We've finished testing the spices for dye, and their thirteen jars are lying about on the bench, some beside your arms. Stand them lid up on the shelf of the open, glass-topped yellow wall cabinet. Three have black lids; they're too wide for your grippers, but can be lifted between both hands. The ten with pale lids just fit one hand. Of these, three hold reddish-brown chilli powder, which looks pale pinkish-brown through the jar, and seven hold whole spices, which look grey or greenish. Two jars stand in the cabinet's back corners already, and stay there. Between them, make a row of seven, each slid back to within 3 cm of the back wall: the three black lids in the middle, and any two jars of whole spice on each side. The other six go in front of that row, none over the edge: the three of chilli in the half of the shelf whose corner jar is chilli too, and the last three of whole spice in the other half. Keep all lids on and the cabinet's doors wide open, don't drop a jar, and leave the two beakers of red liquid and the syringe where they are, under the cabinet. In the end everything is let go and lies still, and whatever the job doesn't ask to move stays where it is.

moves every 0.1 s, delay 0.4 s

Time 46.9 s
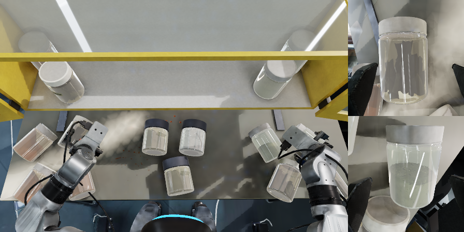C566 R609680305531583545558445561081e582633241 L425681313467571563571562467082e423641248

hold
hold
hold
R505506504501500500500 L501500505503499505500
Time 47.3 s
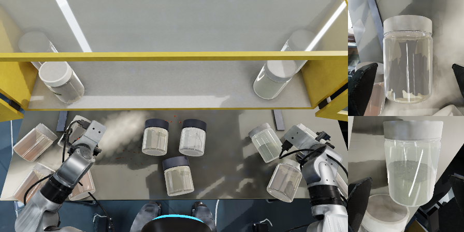C566 R610680304532583545558445560081e582634241 L424680313466570563571563469082e423641248

R508513507502500499500 L502500510505498510500
R511519510 L496508516505498510500
R512518509501499497500 L488513518503498507500
R509515506 L488513514501499504500
R508511505 L493512514
R507510505 L493512512
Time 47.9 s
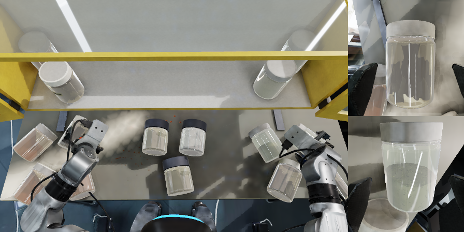C566 R611683307532582547558444559081e581636243 L425681316460564565567569473082e425644250

R504511506 L494512513
R505508504 L495509510
R503508503 L497507509
R503507502 L498506508
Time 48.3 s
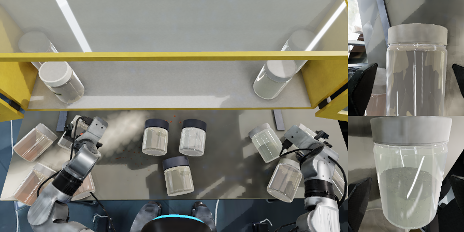C566 R614687309533582547557443559081e580639246 L420685320457563565565571475082e426645252

R503506502 L499505508
R502507503 L499505508
R502506503 L499505508
R503505502 L499504507
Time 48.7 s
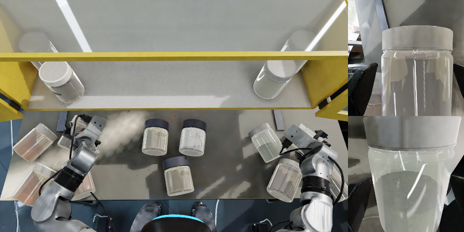C566 R616690310533582547557443559081e578641249 L418688323456563565565572475082e427646254

R501504502 L501503505
R500503501 L503501503
L504500503
L504499503
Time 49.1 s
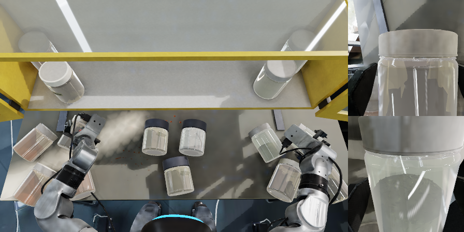C566 R617692311533581548557443558081e577643251 L416690325456563565565572475082e428647255

R498501501 L504500503
R498501501 L504500503
L503499502
L502499501
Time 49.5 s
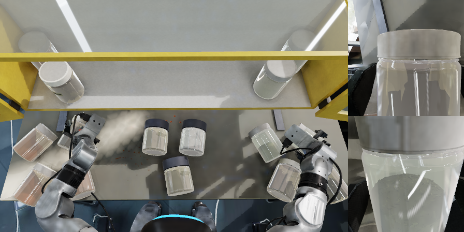C566 R617692311533581548557442558081e576643252 L416691325456562565565572475082e429647255

hold
hold
R500500500500500500468 L505495496
R500500500500500500468 L508490491
